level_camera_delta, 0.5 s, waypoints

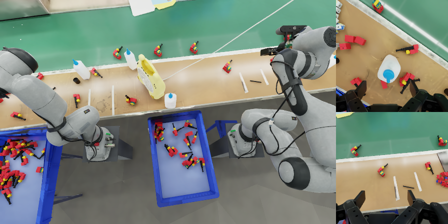R 538 769 583, -2 88 48, 100 1 3, 89. L -1023 960 562, 1 100 0, 75 -1 66, 90. Camera 1179, 0 95 32, 100 0 0

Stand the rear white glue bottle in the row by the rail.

R500500500500500500501 L499532500500515501463
